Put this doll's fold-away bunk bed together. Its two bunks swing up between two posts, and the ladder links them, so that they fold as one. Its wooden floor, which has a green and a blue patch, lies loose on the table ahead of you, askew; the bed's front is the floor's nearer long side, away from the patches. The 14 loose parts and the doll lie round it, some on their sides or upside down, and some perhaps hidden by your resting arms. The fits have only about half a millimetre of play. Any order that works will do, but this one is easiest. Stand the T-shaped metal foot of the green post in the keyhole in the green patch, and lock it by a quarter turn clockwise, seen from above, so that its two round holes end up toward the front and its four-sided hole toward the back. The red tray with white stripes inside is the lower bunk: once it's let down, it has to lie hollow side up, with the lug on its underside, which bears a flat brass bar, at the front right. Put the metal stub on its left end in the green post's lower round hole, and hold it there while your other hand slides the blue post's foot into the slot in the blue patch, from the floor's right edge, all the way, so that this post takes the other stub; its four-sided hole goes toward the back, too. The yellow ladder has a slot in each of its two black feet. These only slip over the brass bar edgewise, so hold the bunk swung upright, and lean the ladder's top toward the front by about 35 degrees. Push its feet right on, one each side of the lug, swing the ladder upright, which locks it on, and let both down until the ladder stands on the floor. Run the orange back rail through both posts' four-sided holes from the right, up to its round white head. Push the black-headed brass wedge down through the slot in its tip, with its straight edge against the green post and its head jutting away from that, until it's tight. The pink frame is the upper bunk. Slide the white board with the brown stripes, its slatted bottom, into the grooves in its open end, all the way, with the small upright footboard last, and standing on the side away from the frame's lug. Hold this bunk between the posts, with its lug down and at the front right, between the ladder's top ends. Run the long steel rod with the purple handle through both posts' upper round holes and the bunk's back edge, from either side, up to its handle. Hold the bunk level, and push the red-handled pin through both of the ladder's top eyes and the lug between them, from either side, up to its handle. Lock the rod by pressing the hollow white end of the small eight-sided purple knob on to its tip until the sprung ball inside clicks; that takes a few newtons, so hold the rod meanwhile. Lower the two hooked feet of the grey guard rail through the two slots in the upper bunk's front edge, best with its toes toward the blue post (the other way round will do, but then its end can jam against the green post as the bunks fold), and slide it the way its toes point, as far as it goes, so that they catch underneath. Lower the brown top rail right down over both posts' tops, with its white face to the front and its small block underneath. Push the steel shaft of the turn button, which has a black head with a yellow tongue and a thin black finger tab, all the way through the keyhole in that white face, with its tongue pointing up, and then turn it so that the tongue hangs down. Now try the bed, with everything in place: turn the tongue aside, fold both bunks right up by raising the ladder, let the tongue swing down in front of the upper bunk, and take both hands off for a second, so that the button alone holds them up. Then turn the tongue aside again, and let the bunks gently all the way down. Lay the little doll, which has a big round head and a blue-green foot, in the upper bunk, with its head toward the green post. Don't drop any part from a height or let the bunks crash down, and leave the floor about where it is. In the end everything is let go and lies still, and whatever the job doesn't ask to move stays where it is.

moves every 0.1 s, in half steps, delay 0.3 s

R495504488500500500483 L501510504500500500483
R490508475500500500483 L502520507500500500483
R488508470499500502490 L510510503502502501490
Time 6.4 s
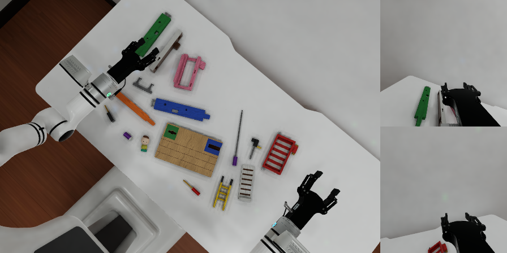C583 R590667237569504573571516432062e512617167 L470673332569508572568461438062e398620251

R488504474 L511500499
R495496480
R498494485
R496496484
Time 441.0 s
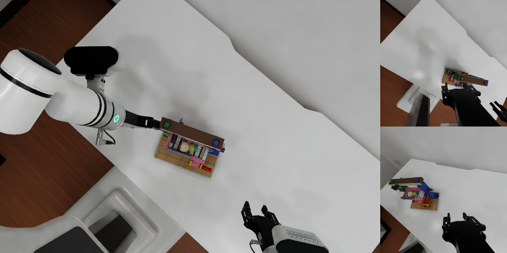C583 R543673219495587550596518478046e548554150 L472652270523597499597477492059e412546293

L492502506497498497500
L490500508495500496500
L488500507
L496500505
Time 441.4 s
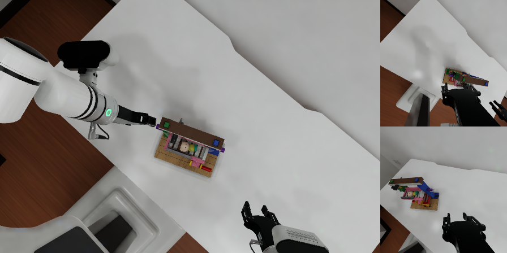C583 R543673219495587550596518478046e548554150 L470652272525597498597475493059e406546294

hold
hold
hold
hold
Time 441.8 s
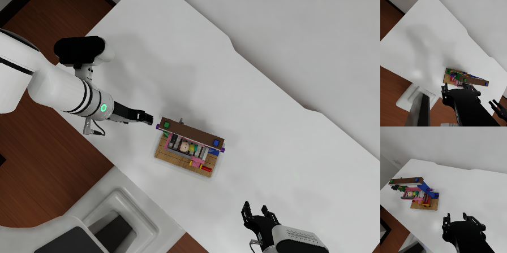C583 R543673219495587550596518478046e548554150 L468652273526597496596474493059e403546294

hold
hold
hold
hold
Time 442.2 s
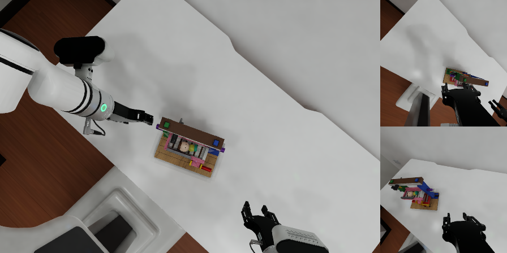C583 R543673219495587550596518478046e548554150 L468652273526597496596474493059e403546294

hold
hold
hold
hold
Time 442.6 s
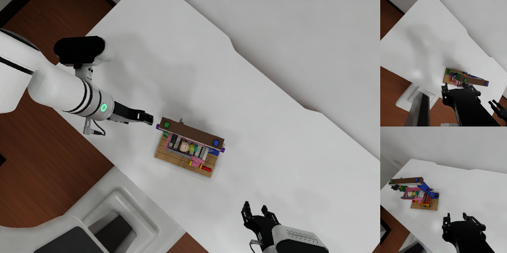C583 R543673219495587550596518478046e548554150 L468652273526597496596474493059e403546294

hold
hold
hold
hold
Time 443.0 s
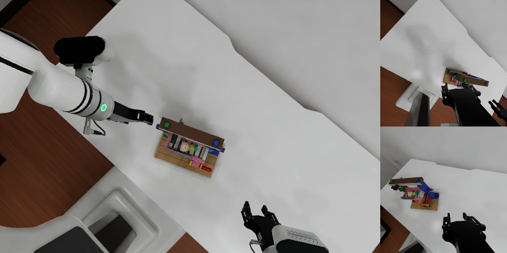C583 R543673219495587550596518478046e548554150 L468652273526597496596474493059e403546294

done
